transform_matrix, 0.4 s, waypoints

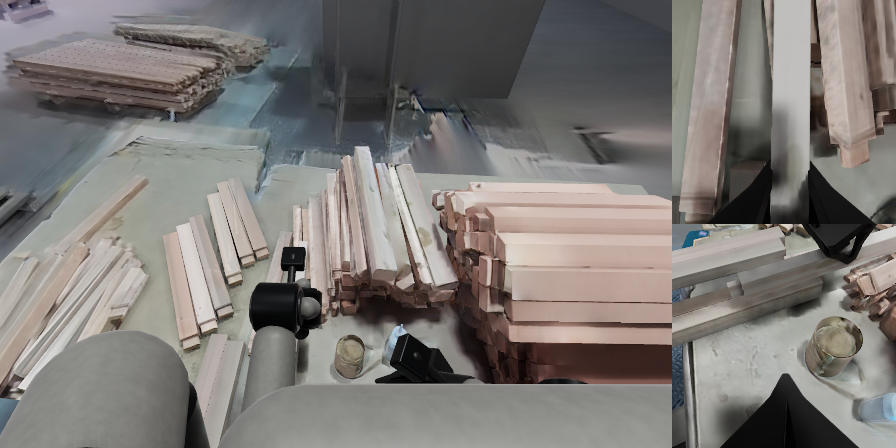R 243 -15 147, 34 74 -58, 91 -41 1, 0. L 408 136 84, 50 0 -87, -2 -100 -1, 18. Base. Camera 62 61 681, 70 0 -71, 0 -100 1
right matrix: 0.233 0.911 0.341 0.243 0.528 -0.413 0.742 -0.015 0.817 0.007 -0.577 0.147; gripper: 0.000
left matrix: 0.869 -0.018 0.495 0.408 -0.019 -1.000 -0.004 0.136 0.495 -0.006 -0.869 0.084; gripper: 0.018
base: 0.000 0.000 0.000

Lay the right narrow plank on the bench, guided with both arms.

right matrix: 0.230 0.911 0.342 0.243 0.529 -0.412 0.742 -0.015 0.817 0.010 -0.577 0.147
left matrix: 0.869 -0.019 0.495 0.408 -0.019 -1.000 -0.005 0.136 0.495 -0.005 -0.869 0.084; gripper: 0.000
base: -0.019 -0.004 0.000
